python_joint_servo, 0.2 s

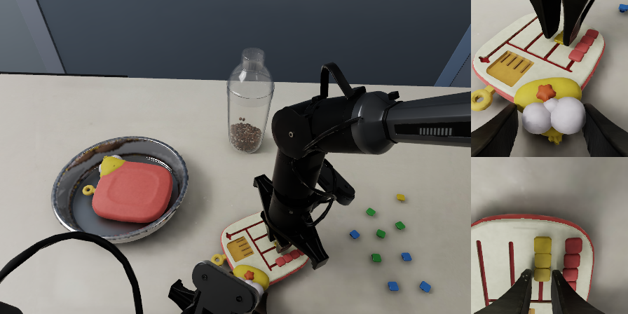R joints 43 113 -69 7 57 96, 257 -81 36, -4 2 -100, -87 -49 2, 14. L joints -82 121 -35 -63 -52 8, 179 -24 23, 74 -42 -52, -49 -87 1, 54. Camera 0 7 509, 68 -2 -73, 3 -100 4
right.servo_j([0.746, 1.978, -1.200, 0.116, 1.002, 1.669])
right.gripper.move(0.014)
left.servo_j([-1.423, 2.112, -0.607, -1.101, -0.906, 0.139])
left.gripper.move(0.054)

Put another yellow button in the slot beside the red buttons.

right.servo_j([0.747, 1.975, -1.212, 0.107, 1.021, 1.678])
right.gripper.move(0.028)
left.gripper.move(0.013)
